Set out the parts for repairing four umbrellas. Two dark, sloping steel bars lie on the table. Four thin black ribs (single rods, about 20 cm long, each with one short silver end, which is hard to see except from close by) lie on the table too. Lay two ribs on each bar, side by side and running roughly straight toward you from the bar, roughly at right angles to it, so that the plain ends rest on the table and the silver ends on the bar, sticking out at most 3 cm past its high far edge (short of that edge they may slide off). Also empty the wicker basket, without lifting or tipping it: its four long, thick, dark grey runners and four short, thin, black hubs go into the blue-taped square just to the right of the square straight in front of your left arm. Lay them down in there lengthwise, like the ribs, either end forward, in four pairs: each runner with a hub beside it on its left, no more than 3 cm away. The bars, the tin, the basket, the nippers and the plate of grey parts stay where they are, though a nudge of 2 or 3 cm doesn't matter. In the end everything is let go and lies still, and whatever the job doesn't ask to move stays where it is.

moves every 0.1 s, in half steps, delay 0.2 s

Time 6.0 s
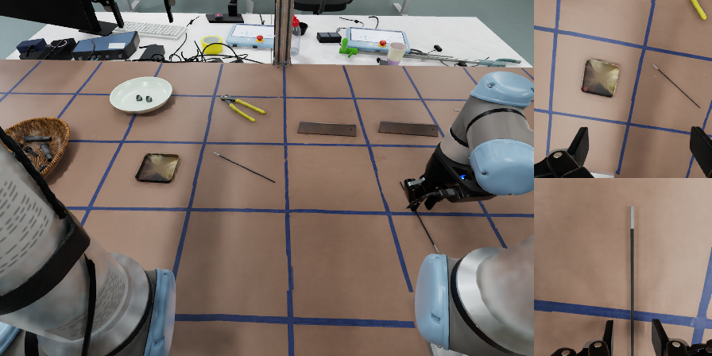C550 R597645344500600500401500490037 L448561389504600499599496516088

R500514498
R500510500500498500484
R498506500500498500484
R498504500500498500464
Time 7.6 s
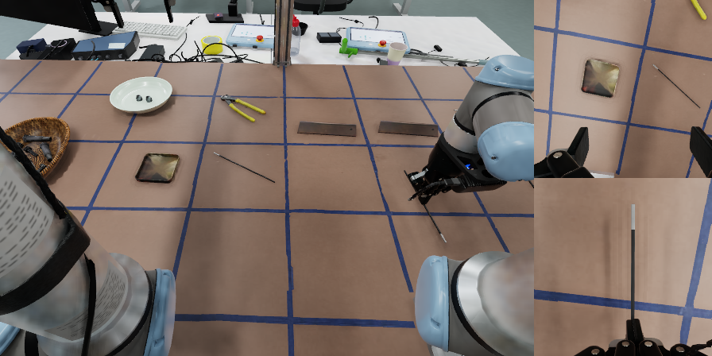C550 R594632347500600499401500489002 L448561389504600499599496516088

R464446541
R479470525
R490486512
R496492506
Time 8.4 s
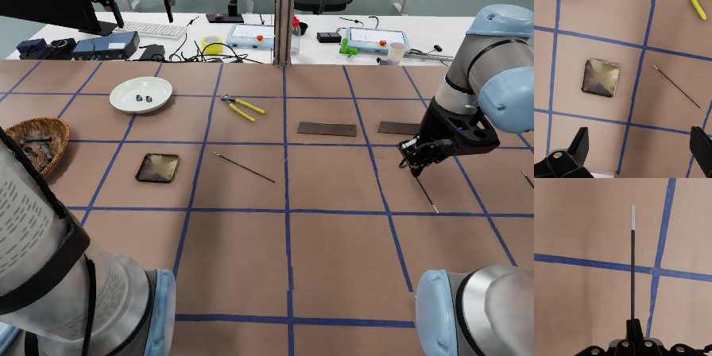C550 R588623354500600499401500489002 L448561389504600499599496516088

hold
R500500500502498500499
R500500502502494500499
R498500506502488500499
R496500510500480500499
R493500516500472500499
R489500522500464500499
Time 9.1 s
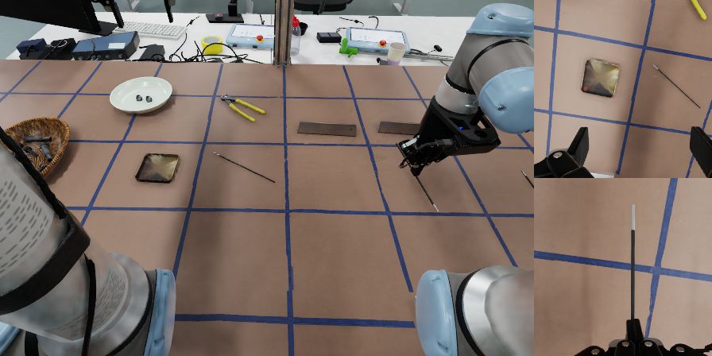C550 R588623354500600500401500486002 L448561389504600499599496516088

R487498531500456500499
R483498535502448500499
R482498539502440500499
R478500543502432498499
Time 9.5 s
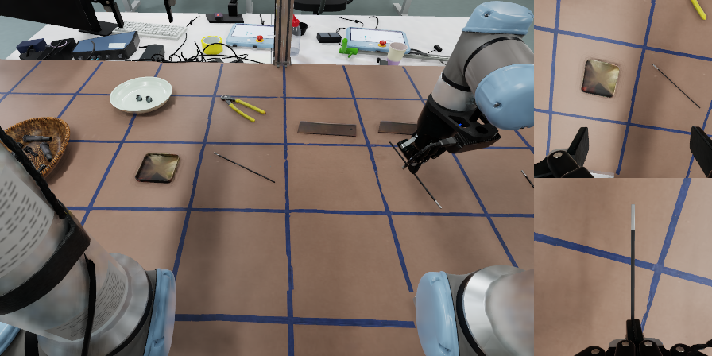C550 R587623357500600500404501471002 L448561389504600499599496516088

R476500547502426498499
R474502549502420498499
R472502553502414498499
R468504555502410496499
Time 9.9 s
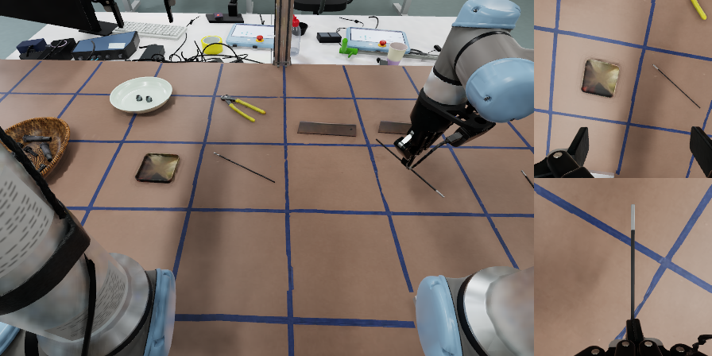C550 R585623362501600501417501445002 L448561389504600499599496516088

R464504559502406496499
R462506562502404496499
R460508562502400496499
R457510564502398496499
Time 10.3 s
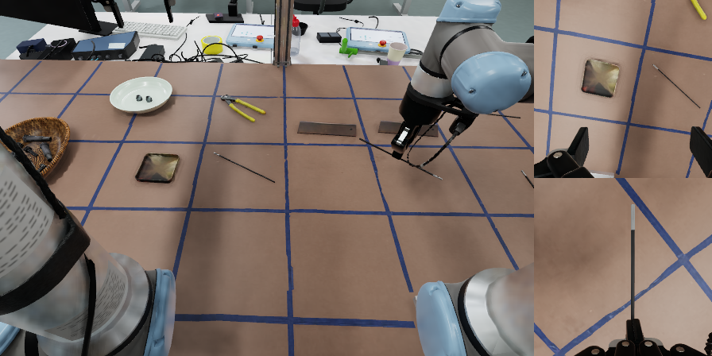C550 R581623368501600503443503418002 L448561389504600499599496516088

R455512564502396494499
R451514564502394494499
R449514564502394494499
R447516564502392494499
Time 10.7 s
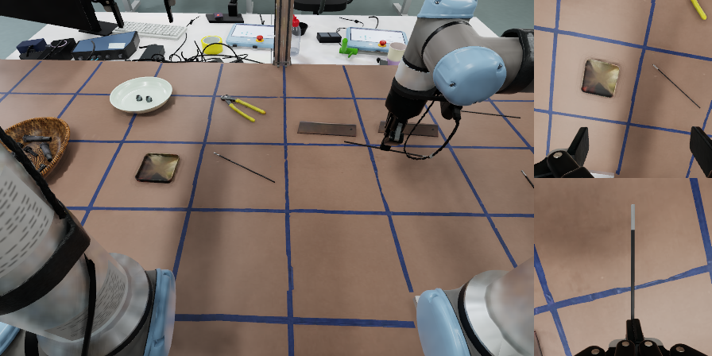C550 R576624376502600504483504402002 L448561389504600499599496516088

R444518562502394494499
R444520562504394494499
R442522560504396494499
R442522558504398492499
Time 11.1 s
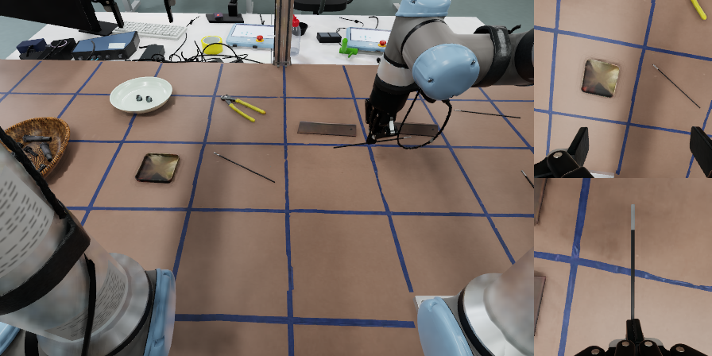C550 R569626383502600506527505404002 L448561389504600499599496516088

R440524556504400492499
R440524552502404492499
R442524550502408492499
R442524546502412492499
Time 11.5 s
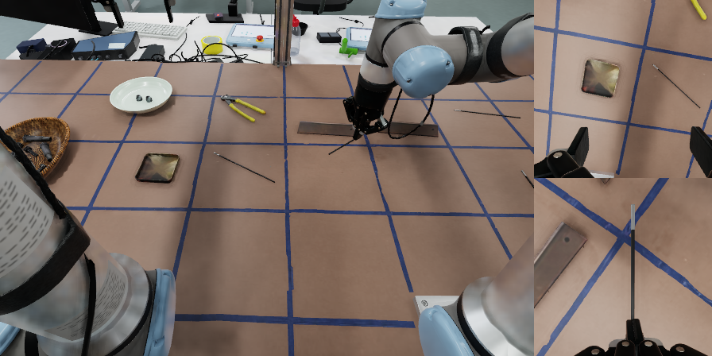C550 R563629390502600509565505424002 L448561389504600499599496516088

R444524542502418494499
R447524538502424494499
R449524536502430494499
R453522532502436494499
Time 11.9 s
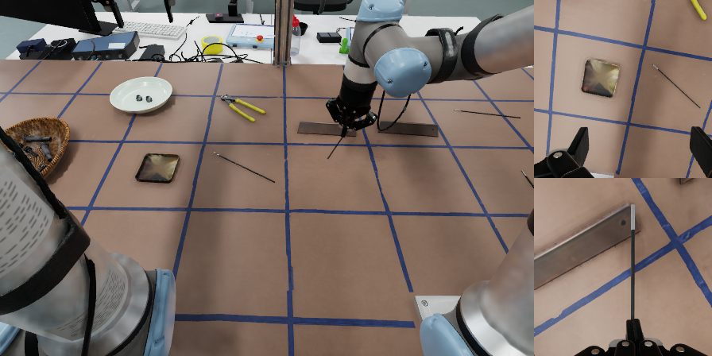C550 R556631396502599510588503452002 L448561389504600499599496516088

R457520528502442494499
R463518524502450496499
R469516519502458496499
R475514515502466498499
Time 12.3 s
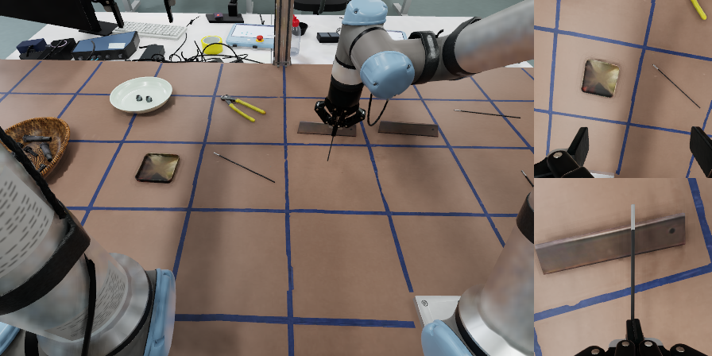C550 R550634399502599511597501476002 L448561389504600499599496516088

R480510511502476498499
R488506508500484498499
R492504504500492500499
R496504502
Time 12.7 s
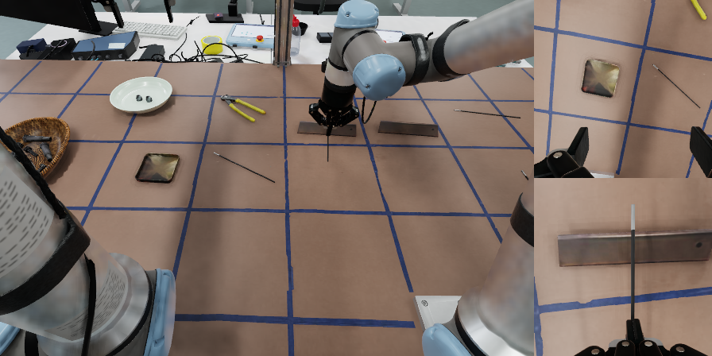C550 R548635401501599512599500489002 L448561389504600499599496516088

R498504500
R498504500
hold
hold
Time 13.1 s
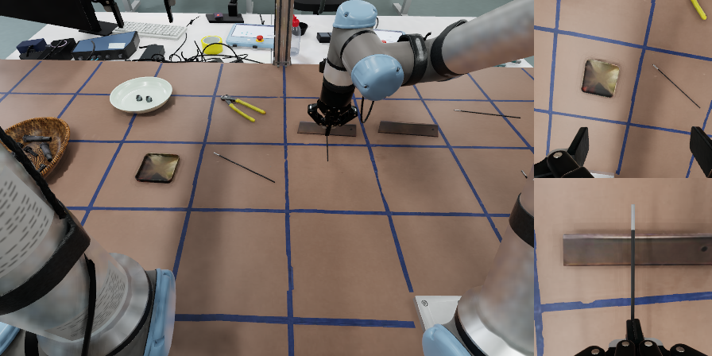C550 R547635401501599512600500491002 L448561389504600499599496516088

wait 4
R500510500
R500522498
R500534498
R500544494
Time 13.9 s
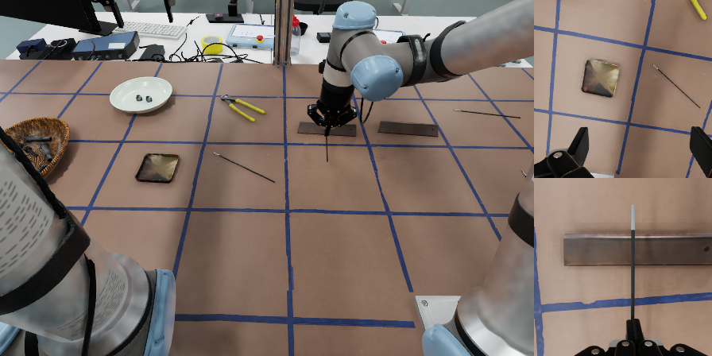C550 R547636402501599512600500491002 L448561389504600499599496516088

R500548494
R500550492
R500540494
R500530494
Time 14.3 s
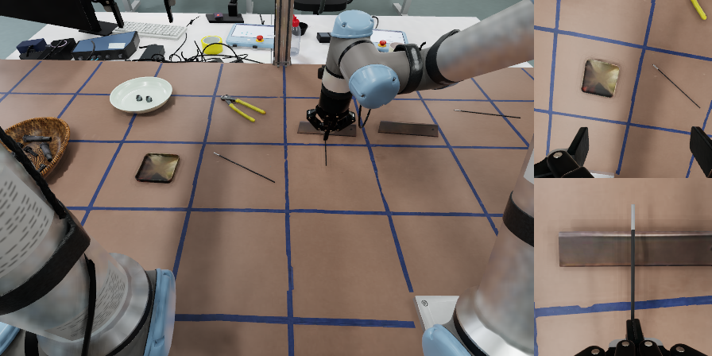C550 R547641401501599512600500491002 L448561389504600499599496516088

R502524496
R502516496
R502512496
R502508496500500498514
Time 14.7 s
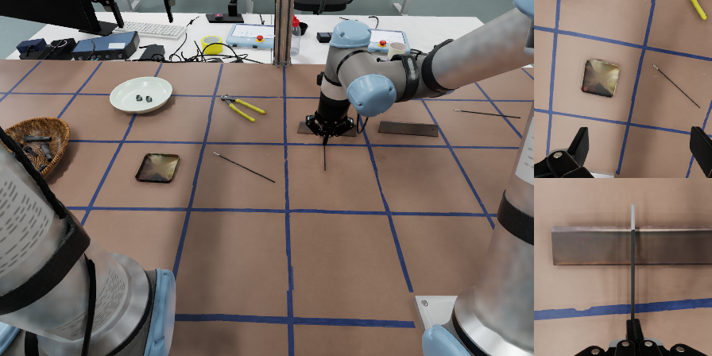C550 R547644401501599512600500491002 L448561389504600499599496516088

R502506498500500498510
R500504498500500500510
R500504498500500500510
R500456498
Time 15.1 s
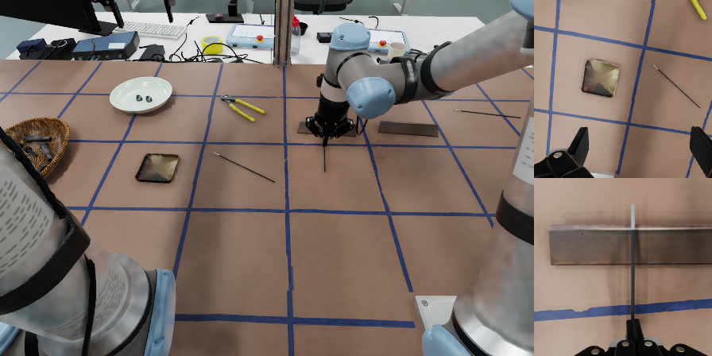C550 R547645401501599513600500491007 L448561389504600499599496516088

R500408498
R482374491
R462354490
R433366481500500500525
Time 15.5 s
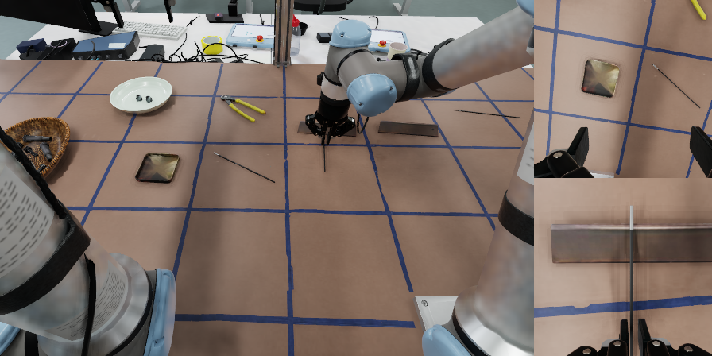C550 R547640401501599512600500491012 L448561389504600499599496516088

R413382473500500500525
R427416477500500500525
R447444484500500500525
R470466491500500500517
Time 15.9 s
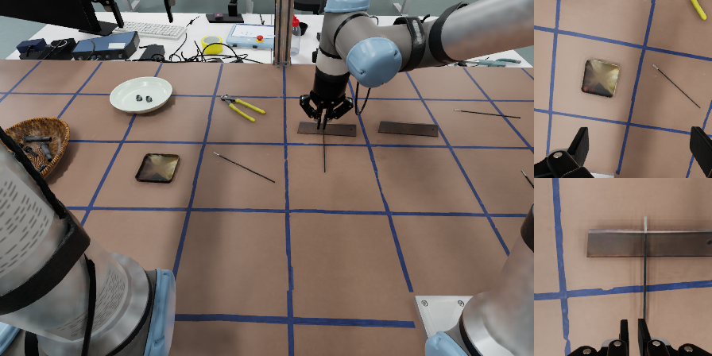C550 R539625398501599512600500491020 L448561389504600499599496516088

R486480497
R492488498
R496492500
R498494500
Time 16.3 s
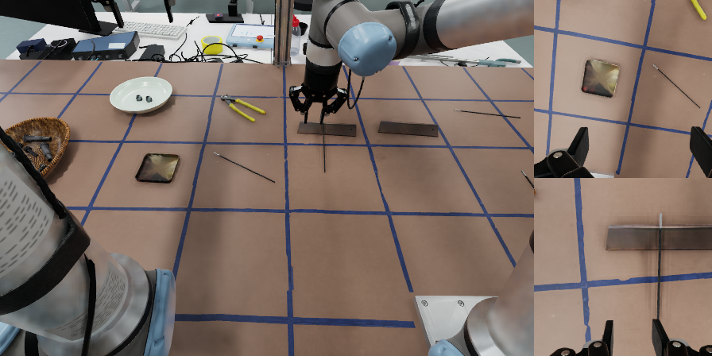C550 R535621397501599512600500491037 L448561389504600499599496516088

hold
hold
hold
hold
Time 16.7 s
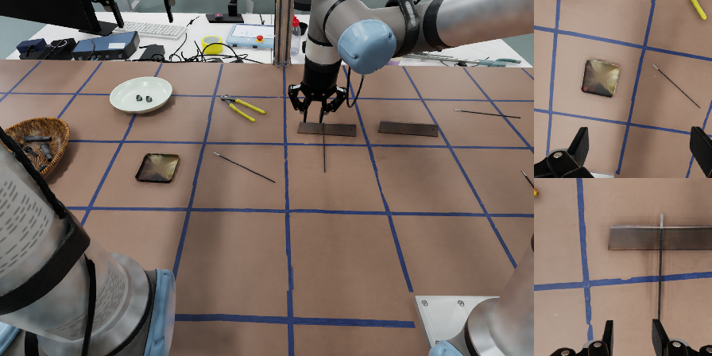C550 R535620397501599512600500491037 L448561389504600499599496516088

hold
L480514513500496500500
L426552541500486500500
L343606574500472502500
L245670592500458504500
L273650577500464504500
L326614551500472502500
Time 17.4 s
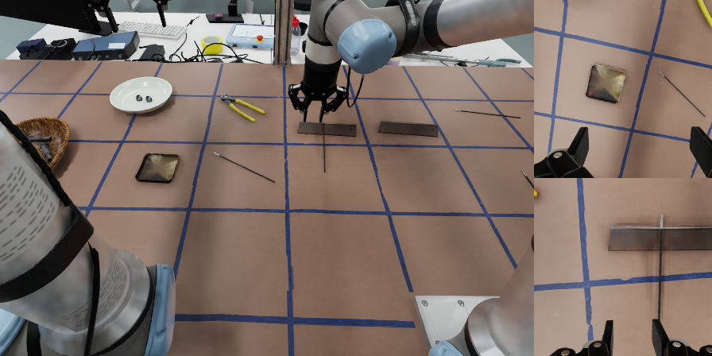C550 R535620397501599512600500491037 L437569395504600499597497524088

L277644535500464502500
L329612521500472502500
L248664502500460504500
L300632494500468502500
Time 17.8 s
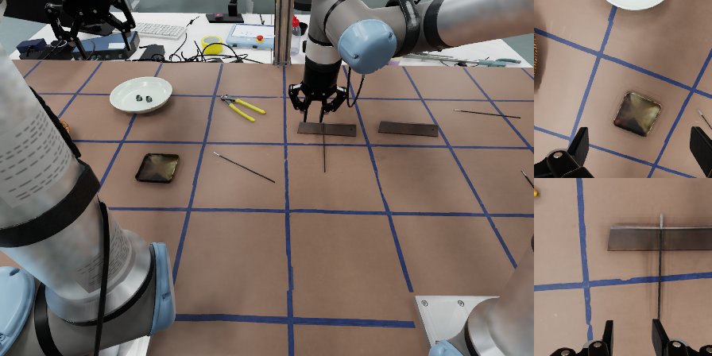C550 R535620397501599512600500491037 L411585402503600500593498538088

L244668464500460504500
L304630466500468502500
L275652437500462502500
L334614447500472502500
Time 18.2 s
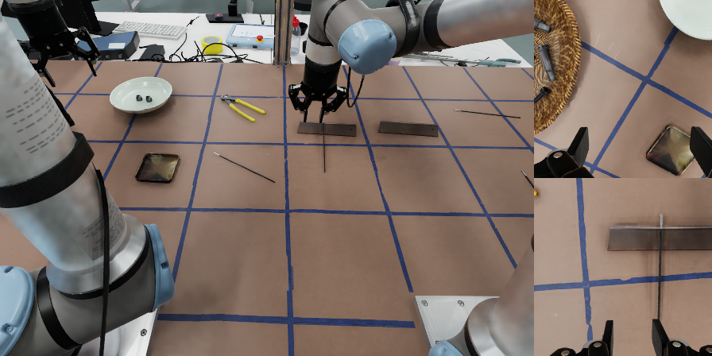C550 R535620397501599512600500491037 L384603401501600500586499551088

L331618431498470502500
L361600436498476502500
L400574448498482502500
L437548465500488500500
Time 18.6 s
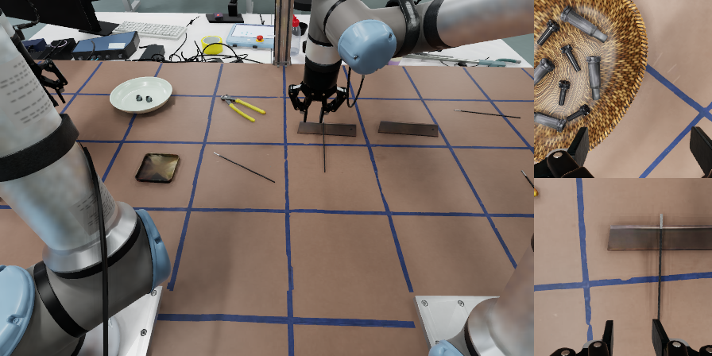C550 R535620397501599512600500491037 L362618394500600500579499562088

L465526479500494500500
L484514489
L492508494
L496504498
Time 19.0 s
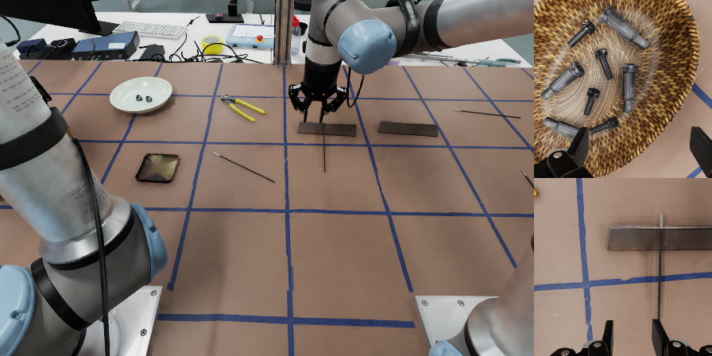C550 R535620397501599512600500491037 L355623390500600500576500565088

hold
hold
hold
hold
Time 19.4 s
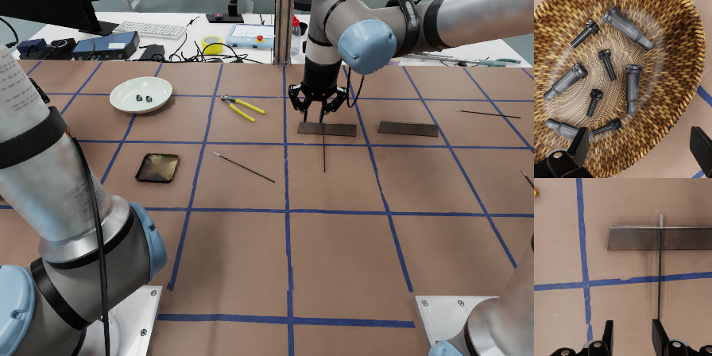C550 R535620397501599512600500491037 L354624390500600500576500566088

R496500498500496500500
R480504493498484498500
R457508486496466496500
R431516475494444496500
R404522464492424494500
R384526453490408494500
R370530441490396494500
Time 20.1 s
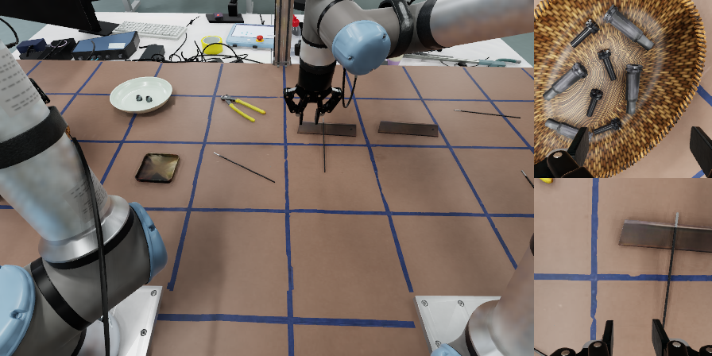C550 R530622395501599510600499507037 L354624390500600500576500565088

R363532433488390494500
R363534427488388494500
R369532425488392494500
R381530429490400496500
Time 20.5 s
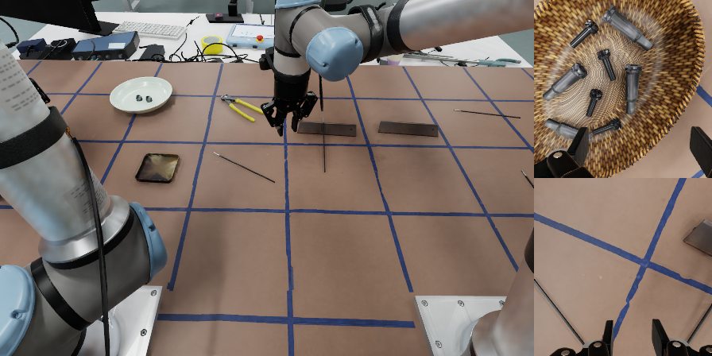C550 R514625388500600506587497549037 L354624390500600500576500565088

R401526436490416498500
R426520451494436498500
R453512468496458500500
R471506481498476500500
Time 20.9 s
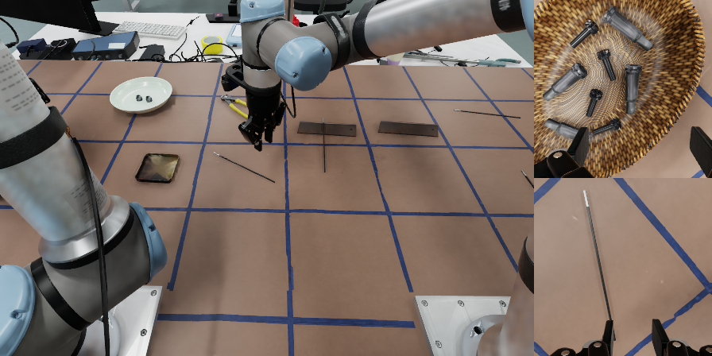C550 R501629380500600501562499579037 L354624390500600500576500565088

R484504491498488500500
R492502494
R496500496
hold
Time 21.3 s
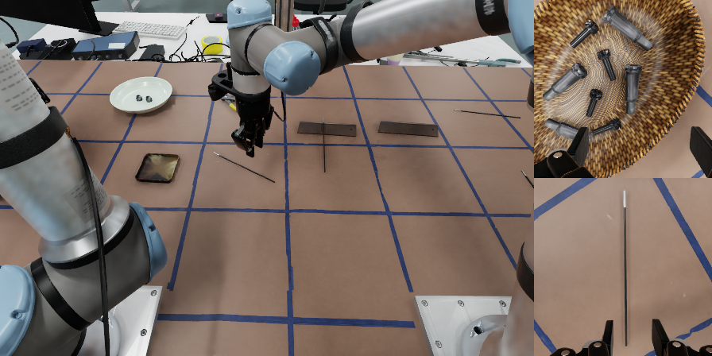C550 R497630377500600500554500584037 L354624390500600500576500565088

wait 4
R494512504
R490522506
R484532509
R482538511
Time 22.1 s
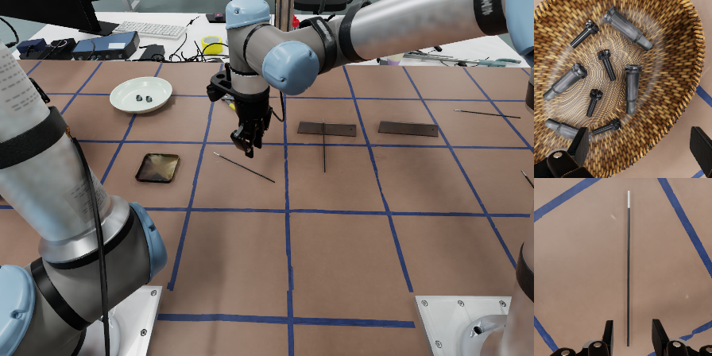C550 R497630377500600500553500585037 L354624390500600500576500565088

R480542511
R482538511
R482538511
R480540511
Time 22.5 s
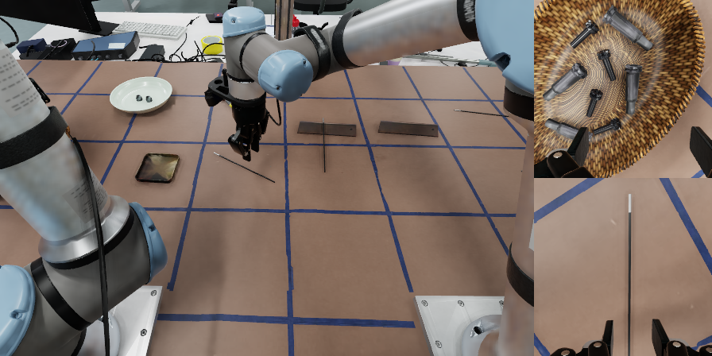C550 R495635378500600500553500585037 L354624390500600500576500565088

R480540511
R480542513
R480544513
R482540511
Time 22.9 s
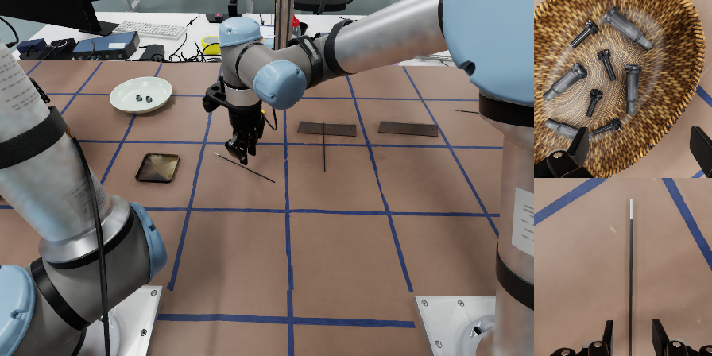C550 R492640380500600500553500585037 L354624390500600500576500565088

R486542509
R490542506
R494536504
R496530502
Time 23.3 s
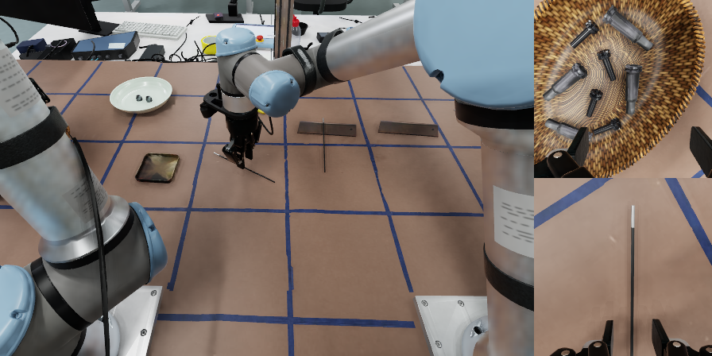C550 R491644381500600500553500585037 L354624390500600500576500565088

R498522500
R500516500
R502510498500502500484
R502508498500502500484
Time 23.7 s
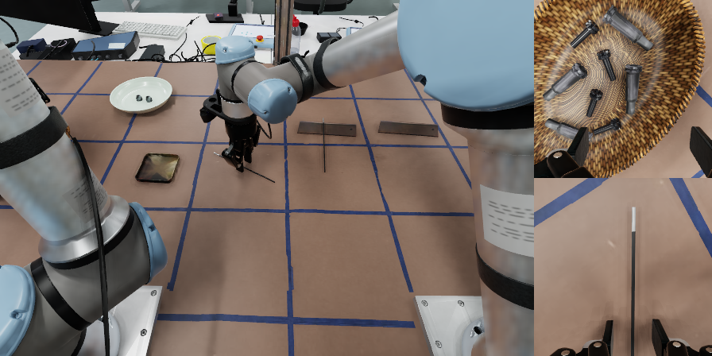C550 R490648381500600500553500585037 L354624390500600500576500565088

R502506500500502500464
R502504500500500500464
R502502500500500500471
R500502500500500500480
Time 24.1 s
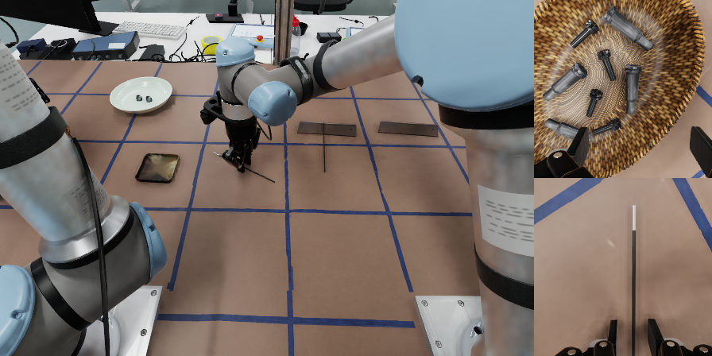C550 R490648381500600500554500584021 L354624390500600500576500565088

R500500500500500500487
hold
R500452500
R500406500
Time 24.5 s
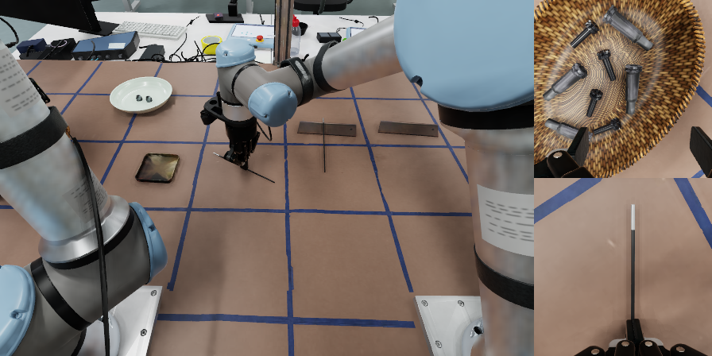C550 R490649381500600500554500584002 L354624390500600500576500565088

R520372507
R537352517
R565364523
R587380531
R573414525
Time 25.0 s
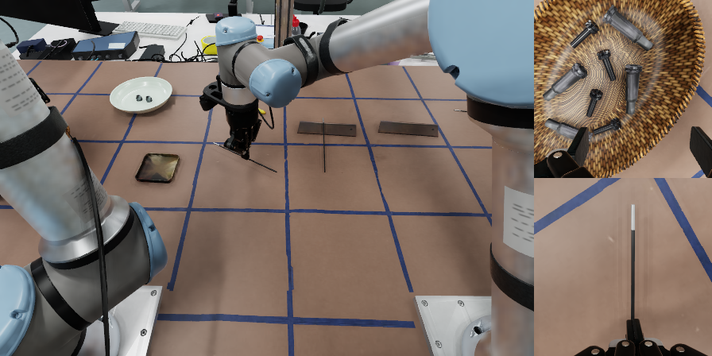C550 R493634382500600499554500584002 L354624390500600500576500565088

R553444518
R532468511
R516482505
R506492502
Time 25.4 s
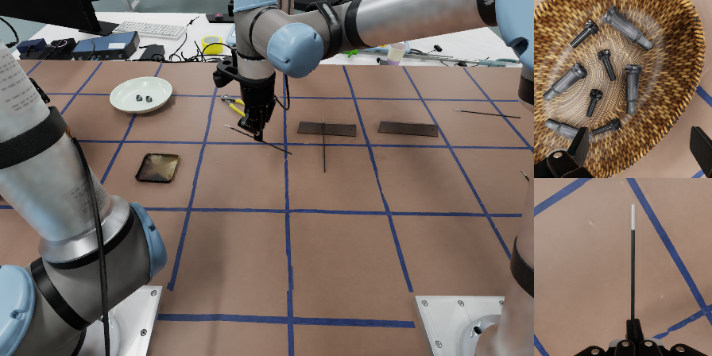C550 R501625384500600500554500584002 L354624390500600500576500565088

R500498500
R496502498
R494504498
R494504498
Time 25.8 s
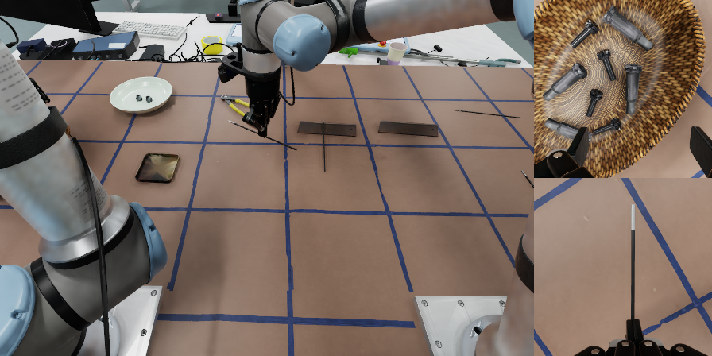C550 R503623385500600500554500584002 L354624390500600500576500565088

R494504498
R494504498
R496504500
hold
hold
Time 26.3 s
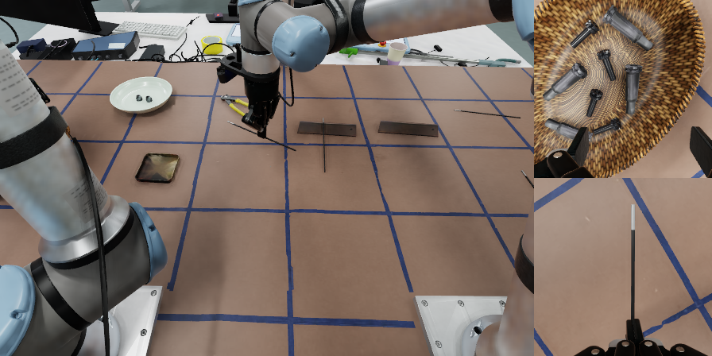C550 R502624385500600500554500584002 L354624390500600500576500565088

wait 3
R510500506500504500499
R531506517502518500499
R563516533504538500499
R602526550506562502499
R639534562510584504499
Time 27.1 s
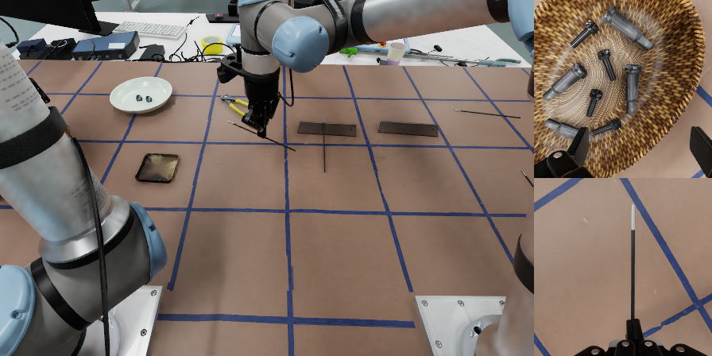C550 R504624386500600500557500582002 L354624390500600500576500565088

R671540569512602504499
R691544566512616506499
R703544560512620506499
R700542548512618508499
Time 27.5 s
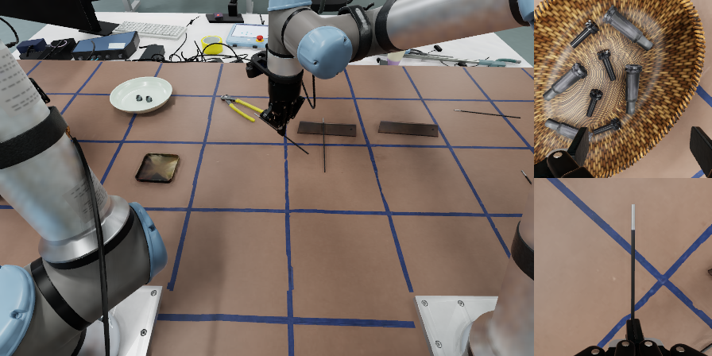C550 R521629394499600505582498557002 L354624390500600500576500565088

R686538537512610508499
R659532524510594506499
R621522513508572506499
R578514507506548504499
